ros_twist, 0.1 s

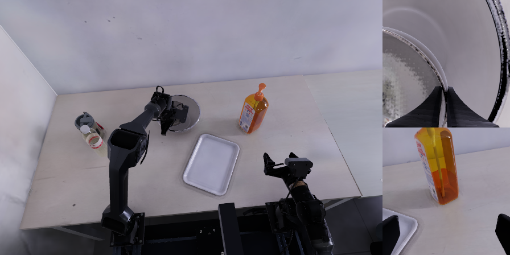R 179 -288 167, 95 5 -32, 0 -99 -15, 100. L 431 126 65, 15 -4 -99, -95 25 -16, 6. Camera -147 48 937, 53 -2 -85, -8 -100 -3

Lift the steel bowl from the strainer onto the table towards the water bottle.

right_twist: {linear: {x: 0.000, y: 0.000, z: 0.000}, angular: {x: 0.00, y: 0.00, z: 0.00}}
right_gripper: {position: 0.100}
left_twist: {linear: {x: -0.004, y: 0.002, z: -0.004}, angular: {x: -0.01, y: 0.01, z: 0.05}}
left_gripper: {position: 0.000}
